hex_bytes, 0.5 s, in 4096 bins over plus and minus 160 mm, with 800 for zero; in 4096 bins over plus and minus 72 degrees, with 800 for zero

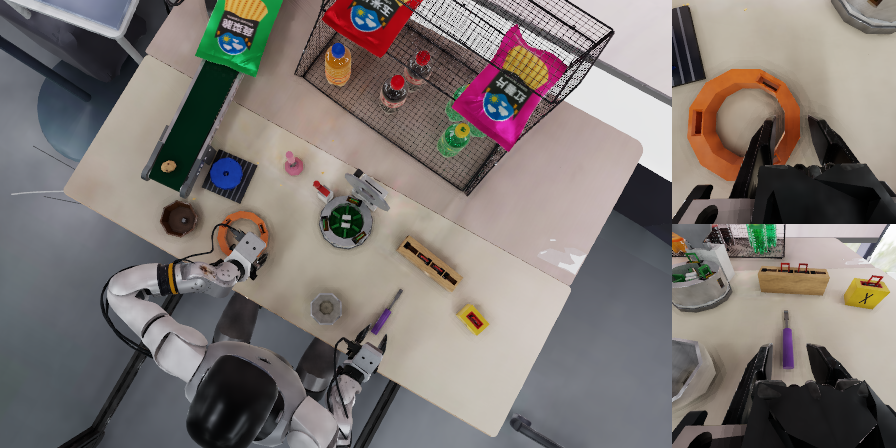R 94 1215 -138, 47 51 72, 83 0 -55, 37. L -184 1250 56, 36 82 44, 78 -1 -62, 35. Camera 1268, 0 100 9, 100 0 0

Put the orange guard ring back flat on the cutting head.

80080080080080080087C7FA7FC7FE7FD801809FFF
